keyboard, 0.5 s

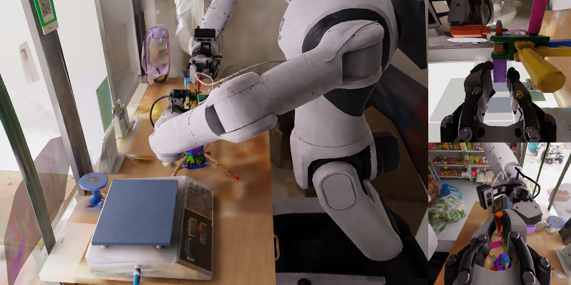R -48 497 1055, -4 1 -100, -100 -2 4, 10. L -107 547 1026, 4 1 100, -2 100 -1, 19. Camera 825, 0 58 82, 100 0 0

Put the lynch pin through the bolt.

R> f5 x10 L> x15
